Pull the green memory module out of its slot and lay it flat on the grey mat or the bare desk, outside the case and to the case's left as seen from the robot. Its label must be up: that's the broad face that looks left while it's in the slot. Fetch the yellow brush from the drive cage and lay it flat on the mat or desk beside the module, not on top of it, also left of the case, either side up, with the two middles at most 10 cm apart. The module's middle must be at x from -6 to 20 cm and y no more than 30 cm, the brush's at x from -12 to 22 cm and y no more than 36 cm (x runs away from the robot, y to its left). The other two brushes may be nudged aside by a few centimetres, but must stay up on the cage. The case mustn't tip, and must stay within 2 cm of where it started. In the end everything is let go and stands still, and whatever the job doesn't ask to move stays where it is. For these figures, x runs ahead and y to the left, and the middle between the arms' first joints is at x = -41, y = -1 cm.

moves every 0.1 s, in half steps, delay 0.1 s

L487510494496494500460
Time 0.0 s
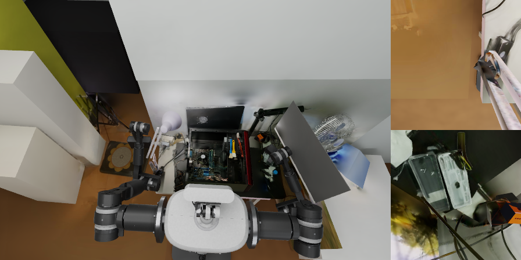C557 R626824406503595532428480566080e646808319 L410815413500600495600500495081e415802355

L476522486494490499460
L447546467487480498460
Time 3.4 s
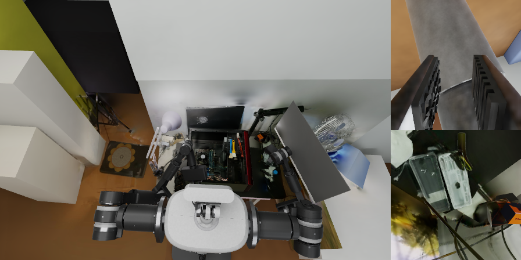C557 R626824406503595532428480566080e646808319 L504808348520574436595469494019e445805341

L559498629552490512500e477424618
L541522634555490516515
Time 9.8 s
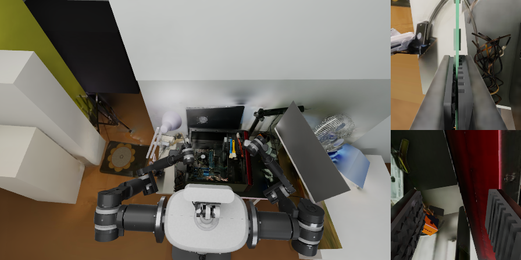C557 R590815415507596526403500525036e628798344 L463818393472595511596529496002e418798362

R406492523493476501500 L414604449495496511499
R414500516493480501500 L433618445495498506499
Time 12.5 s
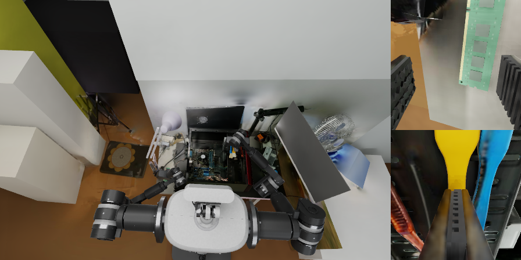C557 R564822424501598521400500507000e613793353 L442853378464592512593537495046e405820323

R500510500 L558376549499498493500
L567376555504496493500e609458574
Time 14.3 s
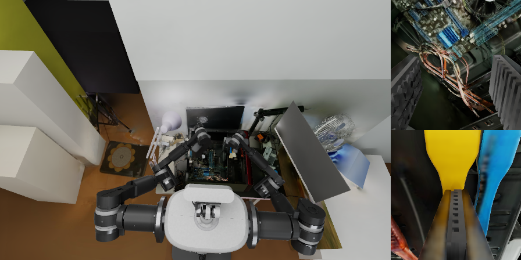C557 R564825424501598520400500507000e614793352 L510809402510599491565500576041e447785365

hold
hold
R501502498
R503502499
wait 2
R507500499
R512500499
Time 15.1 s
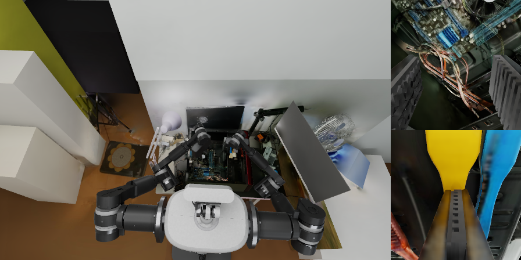C557 R564825424501598520400500507000e614793352 L510809402510599491565500576041e447785365

R512502499
R512500499
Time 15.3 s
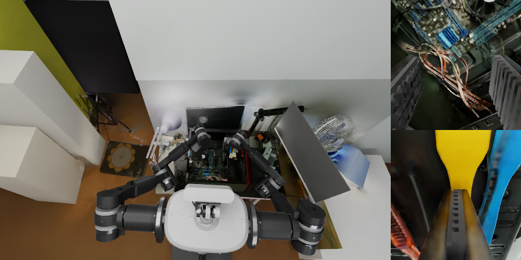C557 R566824424501598521400500507000e615793352 L510809402510599491565500576041e447785365

R512500499
R509500500
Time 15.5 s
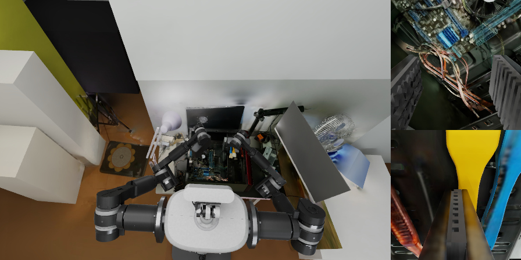C557 R567824424501598521400500507000e616794352 L510809402510599491565500576041e447785365

R507500499
R504492500
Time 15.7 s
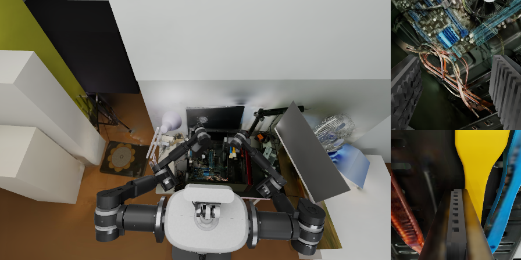C557 R567824424501598521400500507000e616794352 L510809402510599491565500576041e447785365

R502484501
R499482502500500500520
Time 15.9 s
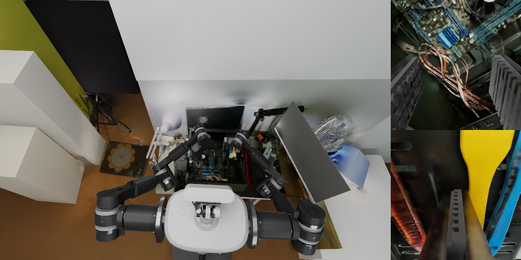C557 R568824423502598520400500507000e617794352 L510809402510599491565500576041e447785365

R496482500500500500520
R497488501500500500509
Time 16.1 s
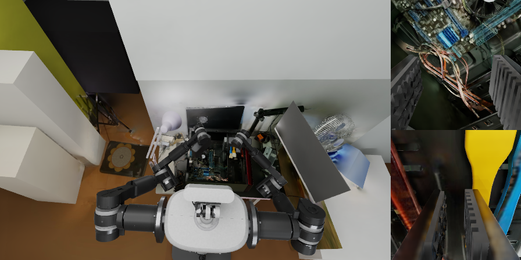C557 R569823423502598520400501507016e617793352 L510809402510599491565500576041e447785365

R499496502
hold
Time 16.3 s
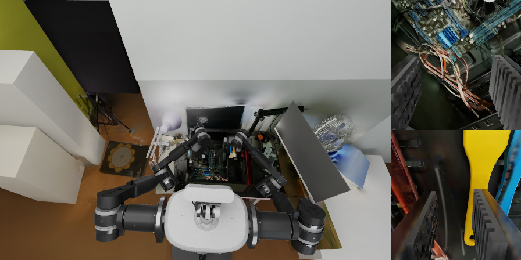C557 R568821423502598520400501507020e616793353 L510809402510599491565500576041e447785365

hold
hold
R494502499500500500480
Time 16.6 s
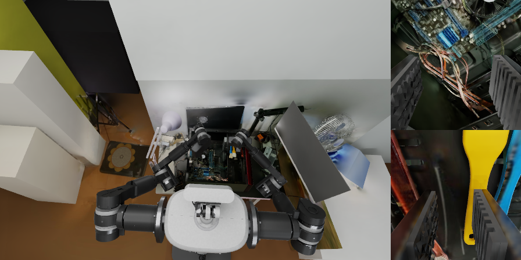C557 R568821423502598520400500507020e616793353 L510809402510599491565500576041e447785365

R490504502500502500480
R490504502
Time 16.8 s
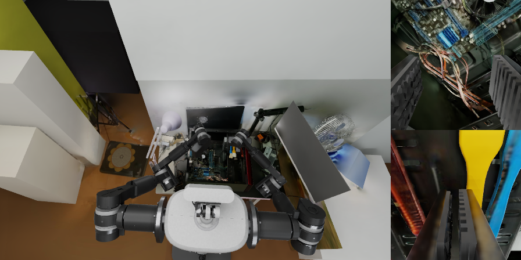C557 R568821423502598520400500507002e616793353 L510809402510599491565500576041e447785365

R491502500
R493504501
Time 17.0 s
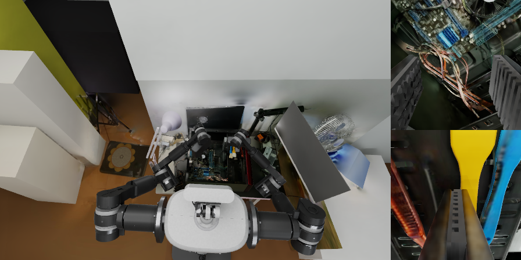C557 R567822423502598520400500508000e615793353 L510809402510599491565500576041e447785365

R495504502
R493504501
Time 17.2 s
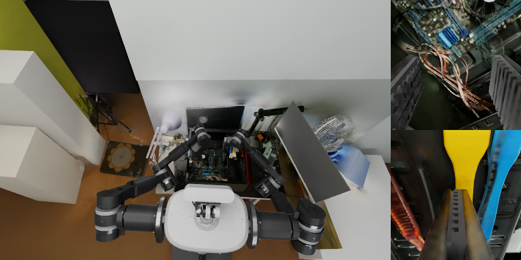C557 R566822424502598520400500508000e615793353 L510809402510599491565500576041e447785365

R495506502
R496504500
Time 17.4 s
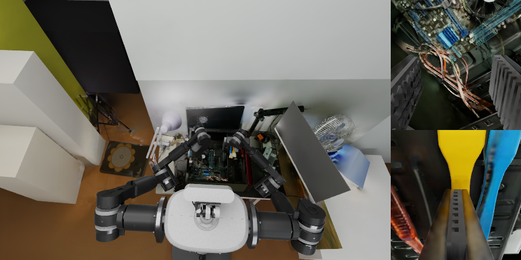C557 R565823424502598520400500508000e614793353 L510809402510599491565500576041e447785365

R496504500
R497504501
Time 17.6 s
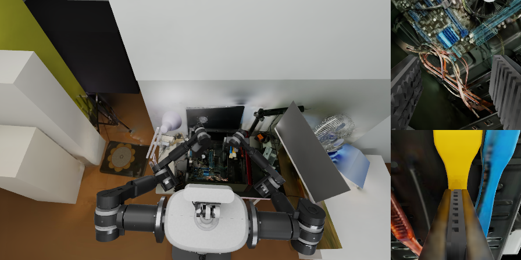C557 R565823424502598520400500508000e614793353 L510809402510599491565500576040e447785365

R500504500
R500506500
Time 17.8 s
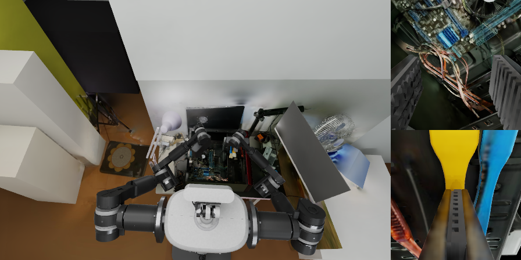C557 R564823424502598520400500508000e614793353 L510809402510599491565500576040e447785365

R500506500
R500506500
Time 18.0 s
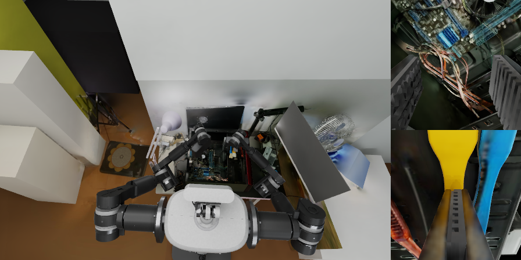C557 R564823425502598520400500508000e614793353 L510809402510599491565500576040e447785365

R500504500
R500504500
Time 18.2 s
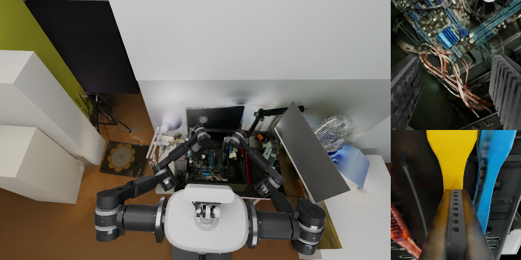C557 R564823425502598521400500508000e614793353 L510809402510599491565500576040e447785365

R500504500
R501506498
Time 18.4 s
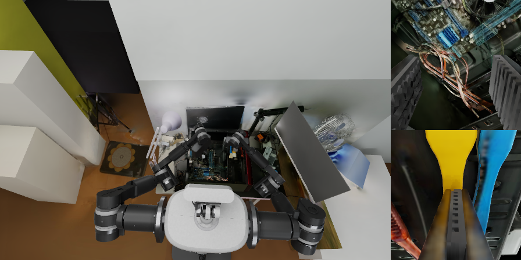C557 R564824425502598521400500508000e614793353 L510809402510599491565500576040e447785365

R501506498
R500504500
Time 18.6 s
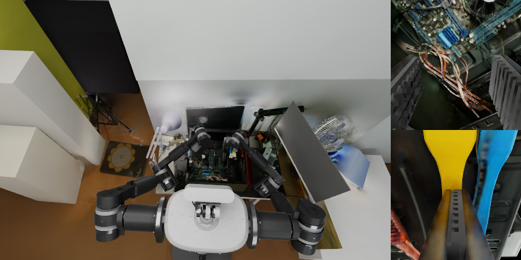C557 R564824425501598521400500508000e614793353 L510809402510599491565500576040e447785365

hold
hold
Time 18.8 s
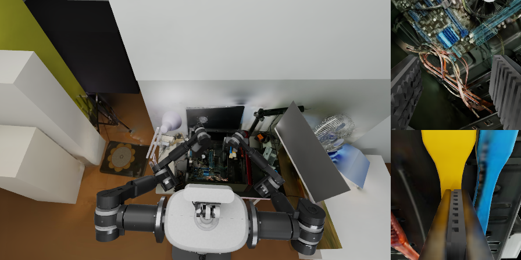C557 R564824425501598521400500508000e614793353 L510809402510599491565500576040e447785365

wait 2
R502506496
R504510496
R504508497
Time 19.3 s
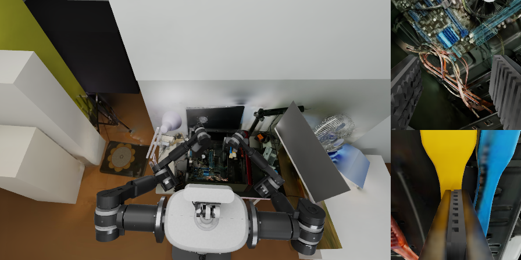C557 R564825425501598521400500508000e614793353 L510809402510599491565500576040e447785365

hold
R505502498
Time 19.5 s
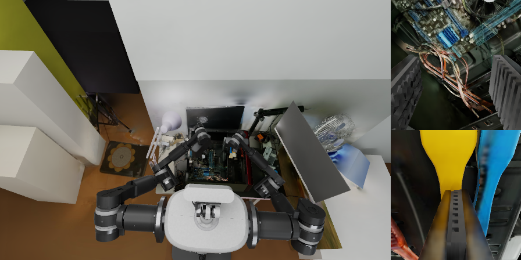C557 R564825425501598521400500508000e614794352 L510809402510599491565500576040e447785365

R510502498
R514502498
R516502499
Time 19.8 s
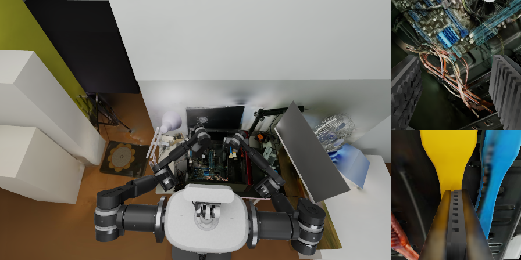C557 R565825425501598522400499508000e615794352 L510809402510599491565500576040e447785365

R512502499
R510502498
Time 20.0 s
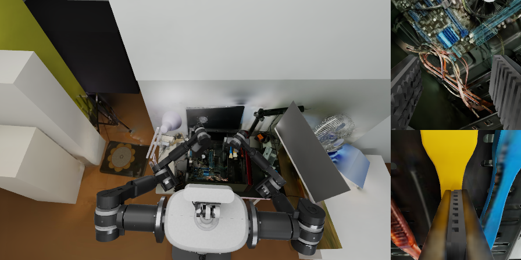C557 R566825425501598522400499508000e616794352 L510809402510599491565500576040e447785365

R512504499
R509504500
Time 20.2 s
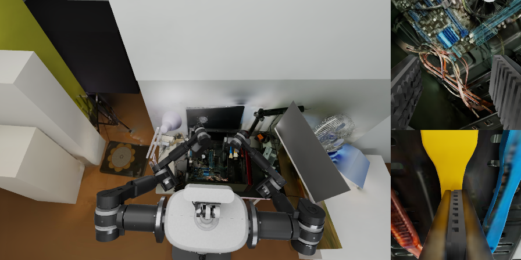C557 R567825425501598522400499508000e616794352 L510809402510599491565500576040e447785365

R505492498
R503482499
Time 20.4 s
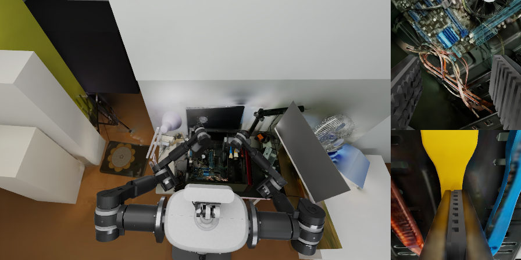C557 R568825424501598521400500508000e617794352 L510809402510599491565500576040e447785365

R497478501500500500520
R496474500500500500520
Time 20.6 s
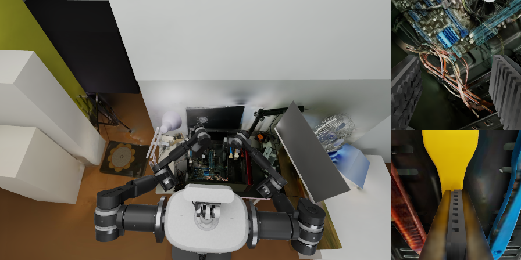C557 R569824423502598520400501508005e617794352 L510809402510599491565500576040e447785365

R499484502500500500510
R498496504
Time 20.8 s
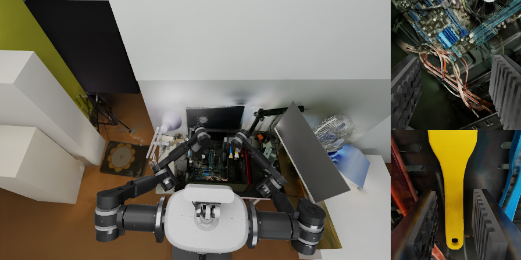C557 R569822423502598519400501508020e616793353 L510809402510599491565500576040e447785365

hold
hold
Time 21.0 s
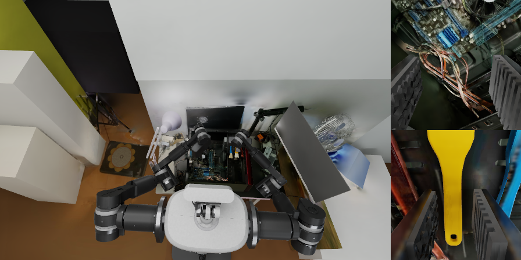C557 R568822423502598520400501508020e616793353 L510809402510599491565500576040e447785365

hold
R501506498
R501514498
R501518498
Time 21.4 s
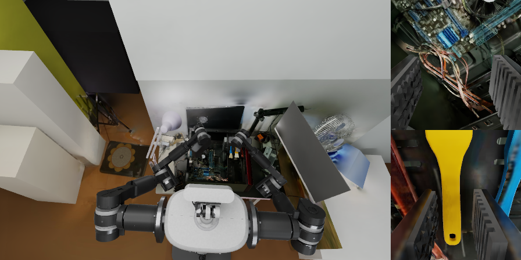C557 R568822424502598520400500508020e616793353 L510809402510599491565500576040e447785365

R504520497
R504520497502498501500
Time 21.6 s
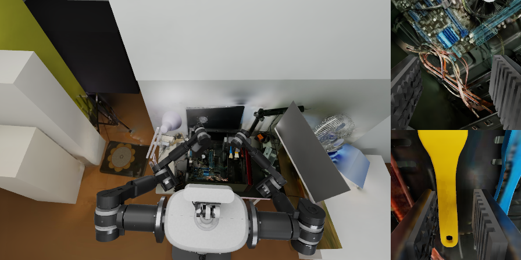C557 R568823424501598521400500508020e616793352 L510809402510599491565500576040e447785365

R504518497
R504512497500500500480
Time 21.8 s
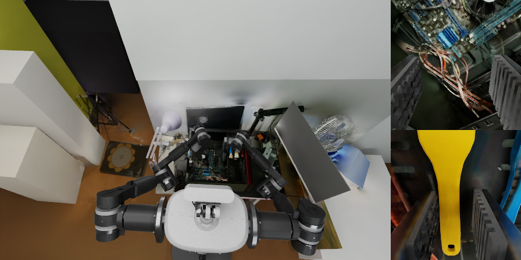C557 R568825424501598521400499507020e617794351 L510809402510599491565500576040e447785365

R501504498498500499480
R500500500500500500489
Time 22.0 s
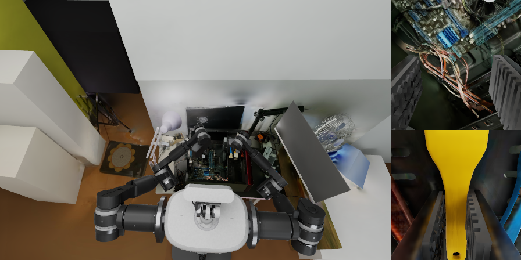C557 R568826424501598521400500507012e618795350 L510809402510599491565500576040e447785365

R499500502500500500489
R501500498500500500489
R500488500
R500480500
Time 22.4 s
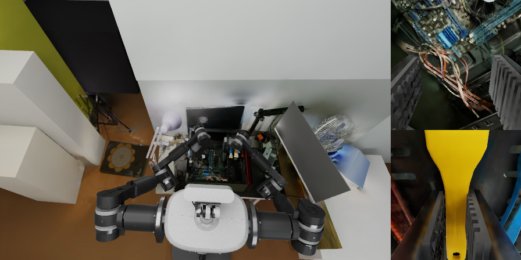C557 R569826423501598521400500507012e618795351 L510809402510599491565500576040e447785365

R498464499
R498450499
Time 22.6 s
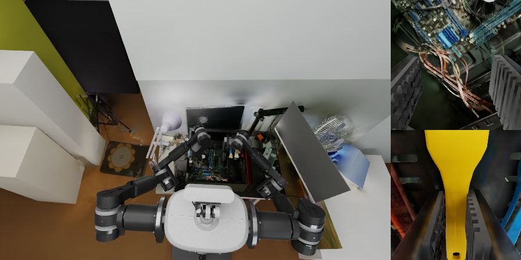C557 R569825423502598520400500507012e617794351 L510809402510599491565500576040e447785365

R472456475500484500490
R447466449500470500490
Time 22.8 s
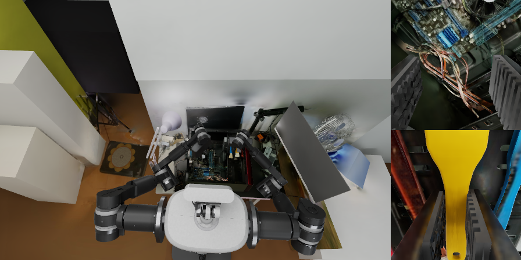C557 R568819422501598520400500505012e617793353 L510809402510599491565500576040e447785365

R427480426502458501490
R415490411502450501490
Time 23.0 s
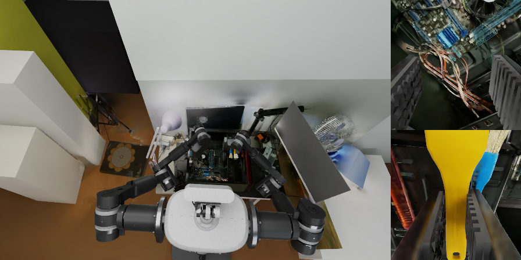C557 R562815416499598521400500492012e615793353 L510809402510599491565500576040e447785365

R409498404500448500490
R407500403500446500490
